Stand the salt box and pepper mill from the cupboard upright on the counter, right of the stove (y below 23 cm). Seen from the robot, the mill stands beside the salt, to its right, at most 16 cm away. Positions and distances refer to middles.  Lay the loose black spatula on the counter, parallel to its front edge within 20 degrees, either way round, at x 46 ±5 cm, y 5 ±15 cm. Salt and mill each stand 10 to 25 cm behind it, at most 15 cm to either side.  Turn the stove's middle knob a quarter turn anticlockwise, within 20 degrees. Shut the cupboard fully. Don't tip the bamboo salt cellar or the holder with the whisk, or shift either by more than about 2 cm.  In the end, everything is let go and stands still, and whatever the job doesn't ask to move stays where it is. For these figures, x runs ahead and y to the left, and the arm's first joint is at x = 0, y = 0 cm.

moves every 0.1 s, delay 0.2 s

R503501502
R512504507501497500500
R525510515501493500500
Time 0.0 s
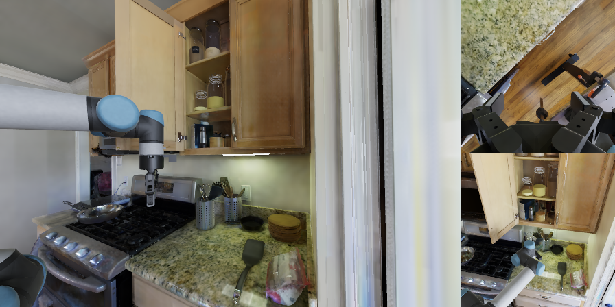C500 R433546384499600499538499407085

R539517522502489500500
R550524527502486500500
R560530529502484500500
R568537529502482499500
R573544528503481499500
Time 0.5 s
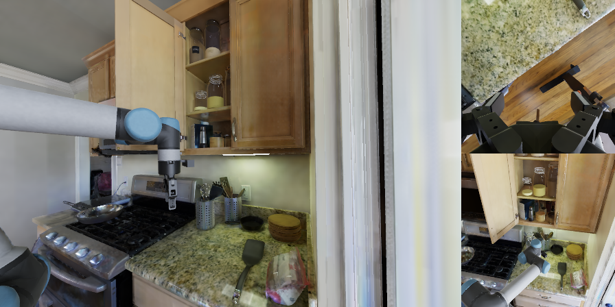C500 R448552392500600501551501414085

R576551525503480498500
R576556521503479498500
R575561515503479498500
R570563510503479498500
R564563505502481498500
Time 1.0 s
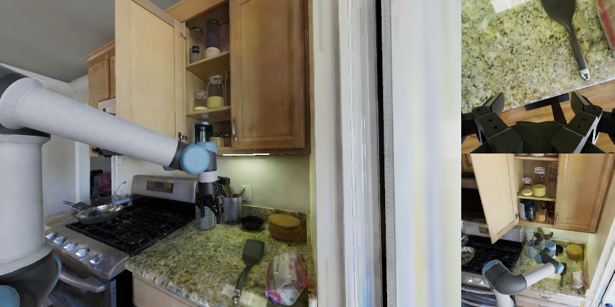C500 R482574403502600506575502434085

R556560502502482497500
R547555498502485498500
R537547497501487498500
R527536496501490499500
R516523497500494499500
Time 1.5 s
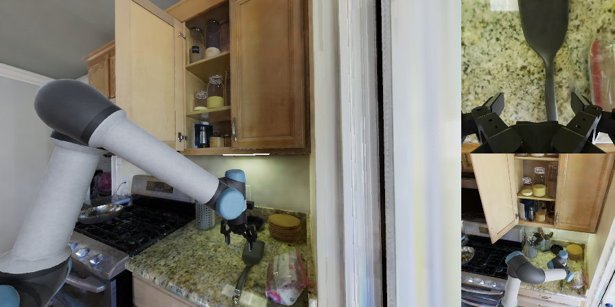C500 R509600405504599510591501458085

R507511498
R502504499
R500502499
R499502499
R499502499
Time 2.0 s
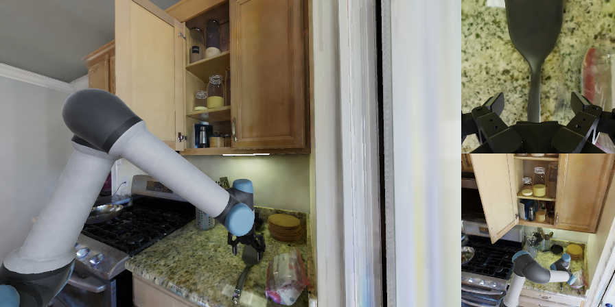C500 R515608404504599511594500465085

R499502499
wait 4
R499506500498500501460
R499511499496500501460
R498515499494500502460
R498514500494499502472
R499514501494499502487
R499513501495499502500
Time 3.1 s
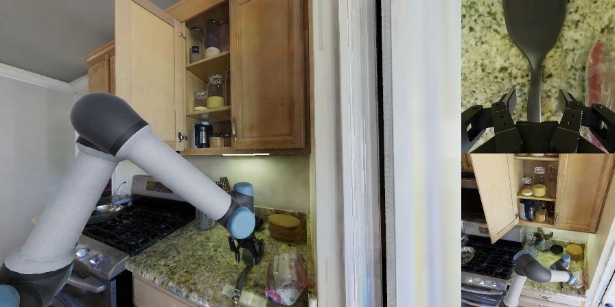C500 R514612403502600506594500465049

R499514501496500501500
R499513502
R500511502
R500508502
R499504501500500500460
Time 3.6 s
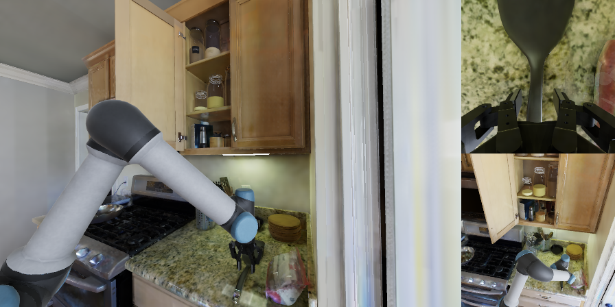C500 R514619403500600499594500465041

R499502501500500500460
R499500501500500500460
R499499501500500500474
R497487501500499500480
R495474502500499500480
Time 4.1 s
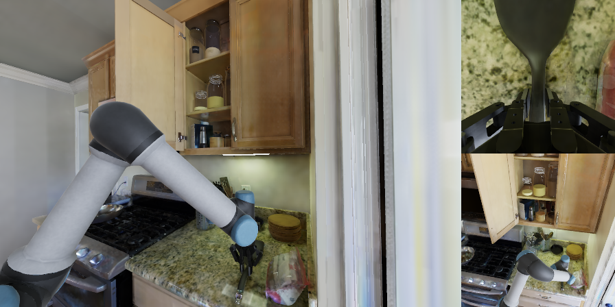C500 R514620403500600499594500465020

R485462503500494500480
R475458505500491500490
R471462505500489500490
R474469505501491499490
R485483503501494499490
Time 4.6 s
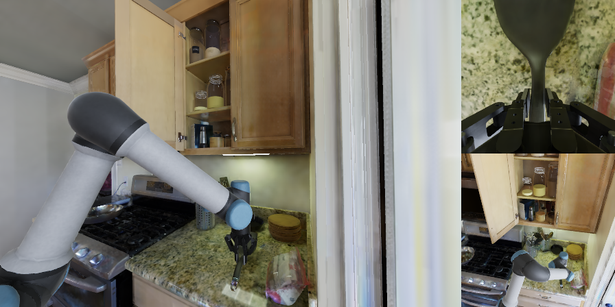C500 R507608404500600499596500473020

R493491502
R499497501
R500497501
R500497501
R500497501
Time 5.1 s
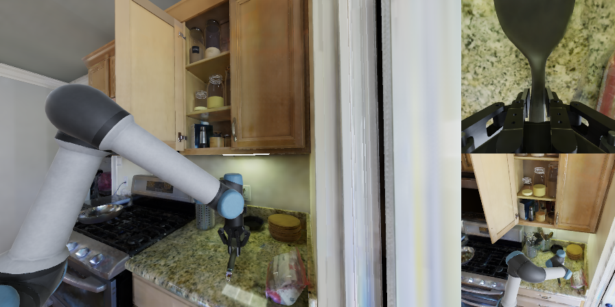C500 R502603405500600500598500479020

R500498501
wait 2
R498500501500499500490
R491503503500494500490
R480507506500487500490
R469511509500479500490
R460514510500474500490
R453516510500469500490
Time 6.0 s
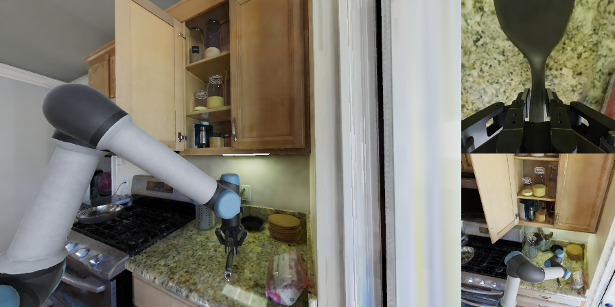C500 R498604406500600500599500489020

R448517509500466500490
R444518507500463500490
R442519505500462500490
R442518502500463500490
R445517499500464500490
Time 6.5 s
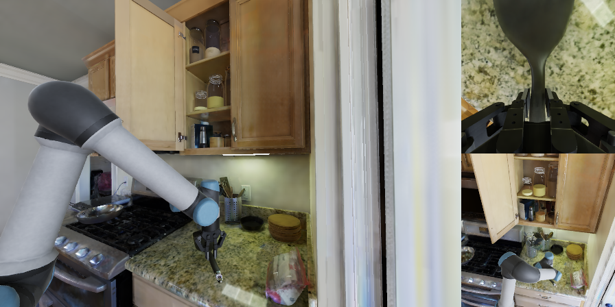C500 R476611411500600500592500540020

R449515497500466500490
R454514495500470500490
R461512495500475500490
R471509495500481500490
R483505497500488500490
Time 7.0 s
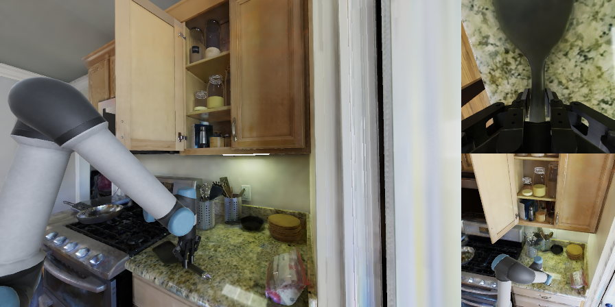C500 R452618410500600500558500582020

R492502498500495500490
R497501499
R499501499
hold
hold
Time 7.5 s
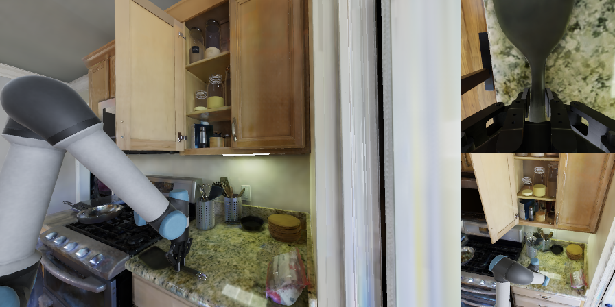C500 R446620409500600500546500589020

hold
R500501499500500500532
R500500499500500500532
R500500500500500500532
R500500500500500500524
R500500500500500500512
hold
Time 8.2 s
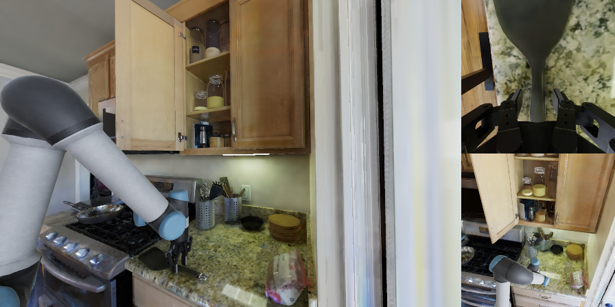C500 R446620409501600500546499589045

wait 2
R500485500
R500470501
R501450505502502502500
R502442510504504503500
R504436517508506506500
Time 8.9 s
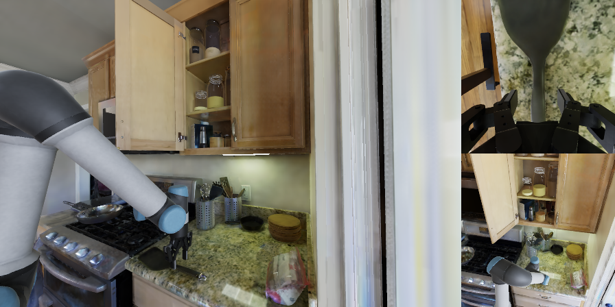C500 R446613409500600500546500589051

R504437522510507508500
R505439527512509510500
R505440529513511511500
R506441531513511512500
R506440531514511512500
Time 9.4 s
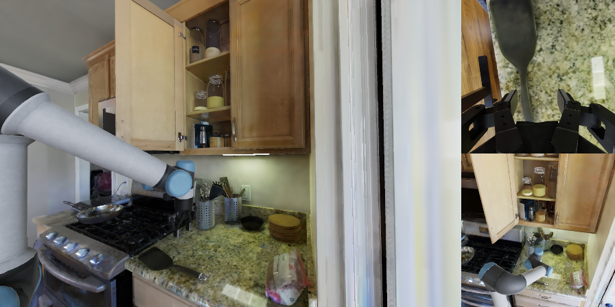C500 R447586418489598514555494583051

R506440531513511512500
R506440530514511511500
R506440530513511511500
R506440530514511511500
R506439531514511512500
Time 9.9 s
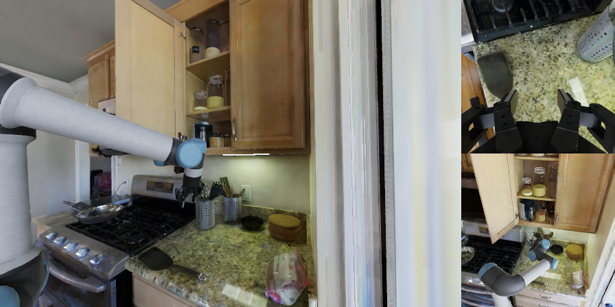C500 R450559432476589538570489570051

R506440530514511512500
R506440530513511512500
R507441530513511512500
R507442531513511512500
R507441531514511512500
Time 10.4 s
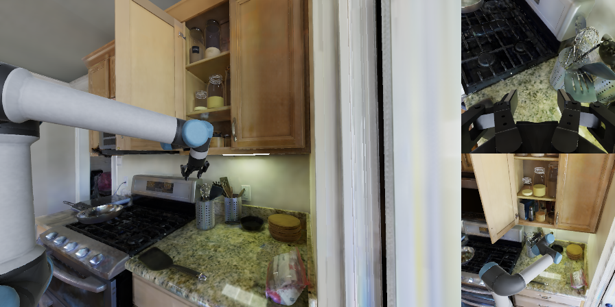C500 R452532446469573561583490554051

R507441531513510512500
R508442531513510511500
R508443532511509510500
R507443532511509509500
R507444534509507507500
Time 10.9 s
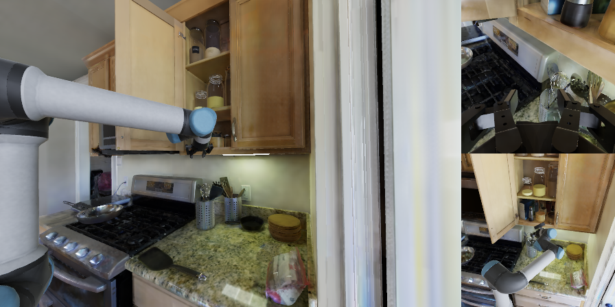C500 R456502461470550581593496536051

R508445535509506506500
R508446536507505504500
R508447537506504503500
R507455532505503501500
R506463528504503501500
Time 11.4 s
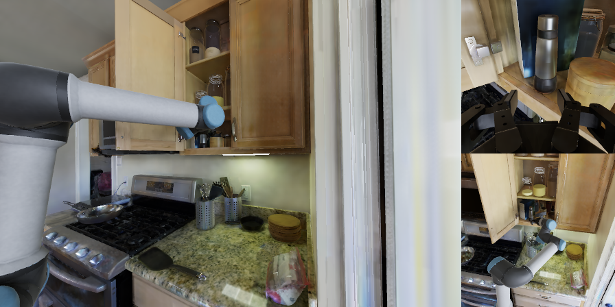C500 R459479475475537589596500527051

R504481515
R501492508
hold
hold
hold
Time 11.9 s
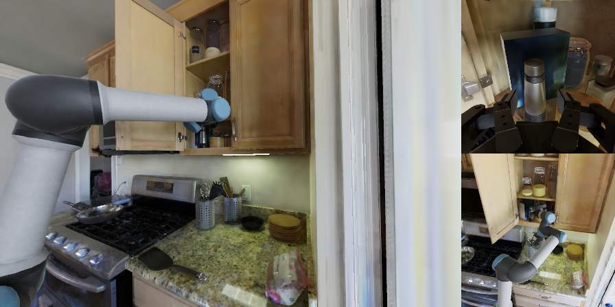C500 R461467484477533592597500524051

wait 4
R498502504
R496505509
R494506513
R494506513
R494506513
R495506514
R496505514
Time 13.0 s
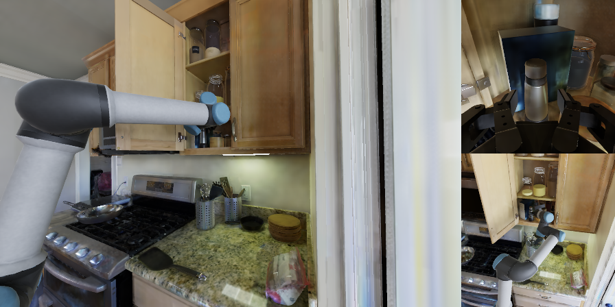C500 R459469488477533592597500524051

R496505514
R498503509
R498503508
R498503508
R497503509
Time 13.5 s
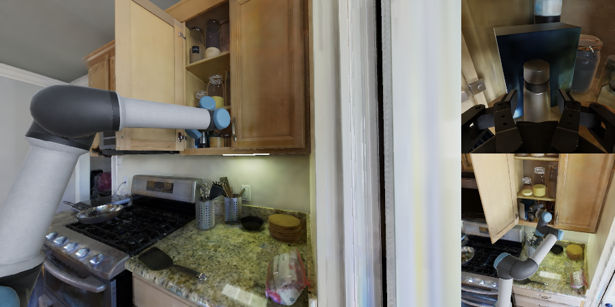C500 R458471494477533592597500524051

R498503508
R498502507
R499502505500500500460
R499500502500500500460
R500500500500500500460
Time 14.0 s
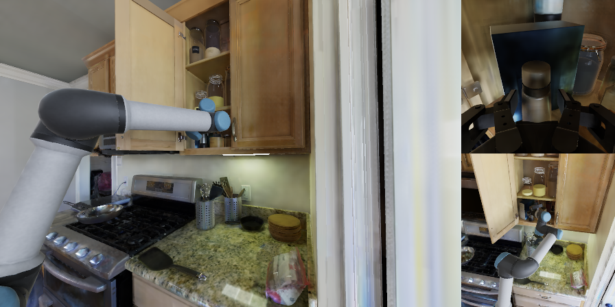C500 R457473497477533592597500524051

R500500500500500500463
R499492498500500500463
R499485497500500500464
R497482492
R495483488
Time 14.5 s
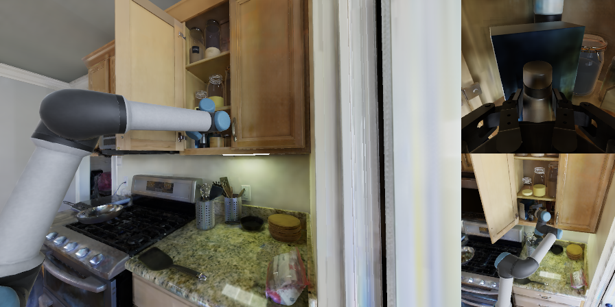C500 R457472497477533592597500524036

R496488490
R498493495
R500498498
R500498498
R500498498
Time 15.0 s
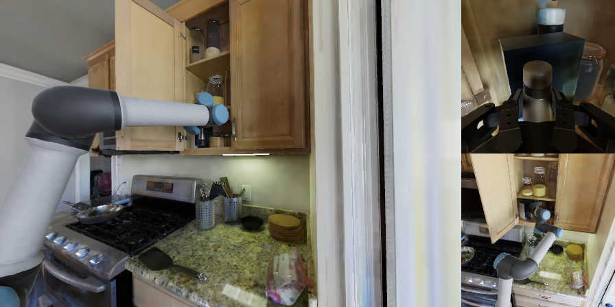C500 R455467495477533592597500524036

R500499498
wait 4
R501500492
R502501472499499500490
R502503446
R498507423498499499490
R492514412
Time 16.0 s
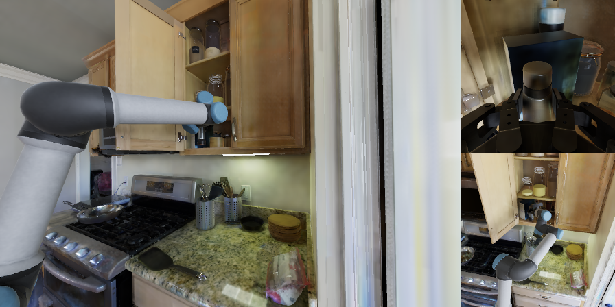C500 R456467488477534591597500525036

R485519411
R481523422502500501490
R481523439
R486517462502501501490
R493508484
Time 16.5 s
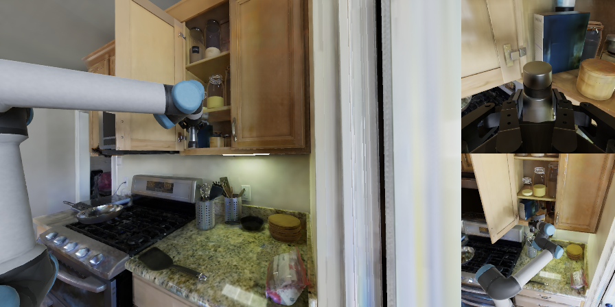C500 R450474451476534591597500525036

R499503497
hold
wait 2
R503505502
R511517505
R522534511
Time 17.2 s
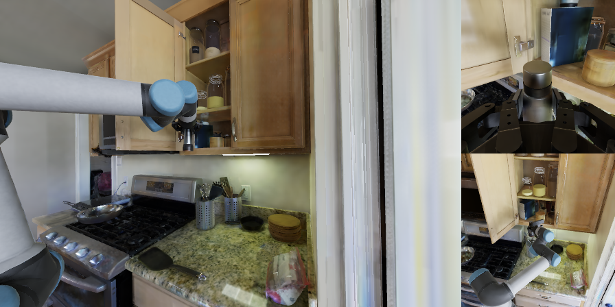C500 R447477445477533592597500524036

R533554515
R539571517
R541587516
R539600514
R533609510
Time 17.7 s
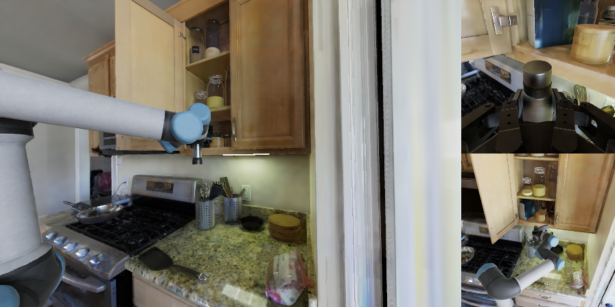C500 R459498450477533592597500524036

R526615505
R516616499
R506615493
R495608488
R487599485
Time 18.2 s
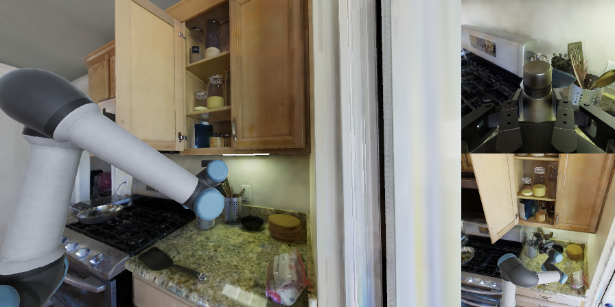C500 R471548453477533592597500524036

R481587482
R477575481
R476561481
R477548484
R481534487
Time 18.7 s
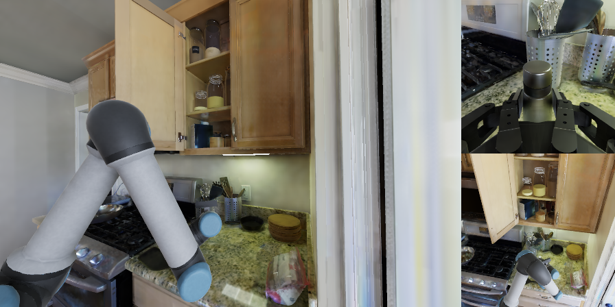C500 R464588445477533592597500524036

R488520492
R495509496
R499504499
R499502500
hold
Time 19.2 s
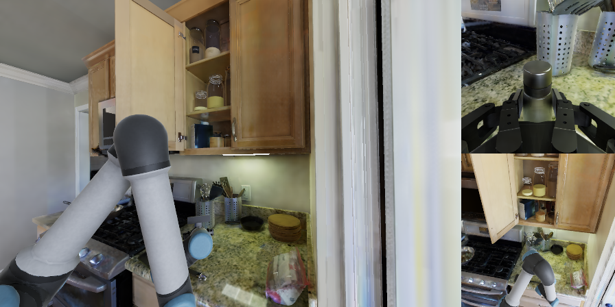C500 R458600441477533592597500524036

hold
hold
R499501500500500500540
R499500500500500500540
R499500500500500500540
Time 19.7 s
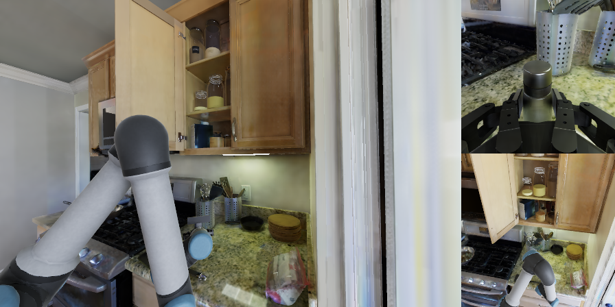C500 R458600441477533592597500524036

R499500500500500500540
R500500500500500500530
R500500500500500500518
R500500500500500500506
hold
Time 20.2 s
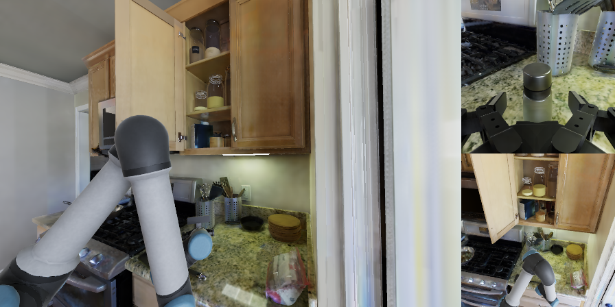C500 R458600441477533592597500524084

hold
R500486498
R501472495
R501451494
R501442495500501500500
R498435502499504500500
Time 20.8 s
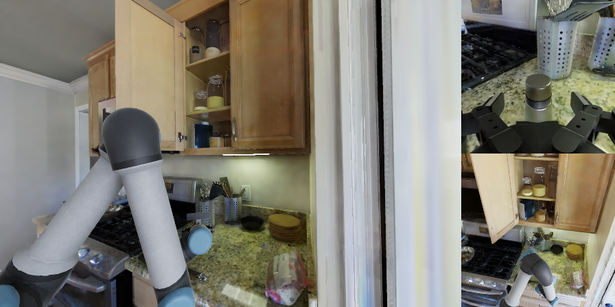C500 R458594440477533592597500524084

R497437509499507500500
R494438519498509499500
R493440524499510499500
R491440527498511499500
R492441527499511500500
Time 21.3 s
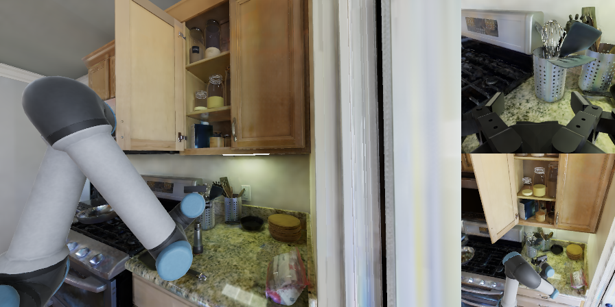C500 R456566444485535593599501516084

R491439527499511499500
R491440527499511499500
R491439527498511499500
R491440527498511500500
R491440527499511500500
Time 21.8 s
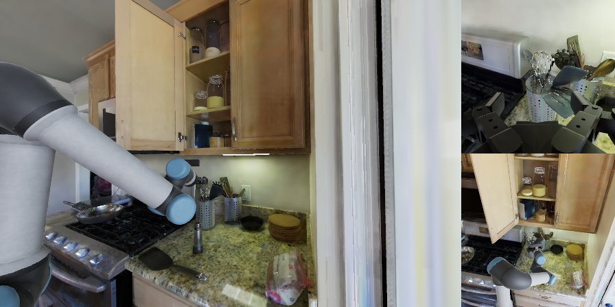C500 R452540457501537593600501499084

R491440527499511500500
R492439527499511499500
R492439527499510499500
R493439528499509499500
R494440529499508500500
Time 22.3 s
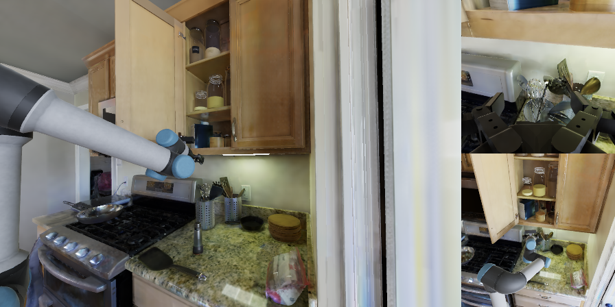C500 R449514469517540590598501481084

R497442531499506500500
R498444532500504500500
R501444534
R502446535
R504454531
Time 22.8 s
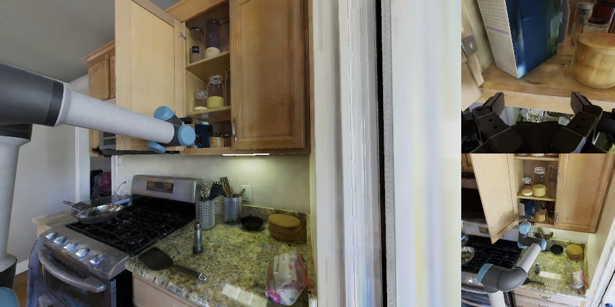C500 R447488484525541588596500472084

R503462526
R502479514
R501491506
hold
hold
